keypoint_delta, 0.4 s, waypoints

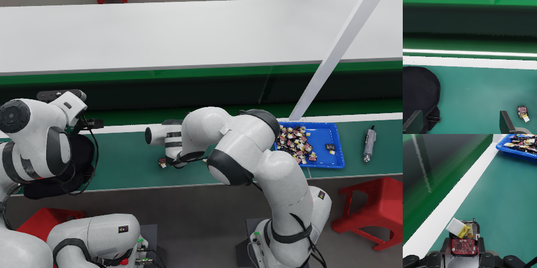R 44 1063 585, 71 60 36, 46 -1 -89, 35. L -389 727 425, -4 89 46, 100 0 9, 90. Camera 1113, 1 88 48, 100 -1 0

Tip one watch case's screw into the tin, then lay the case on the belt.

R483525497530452502517453529
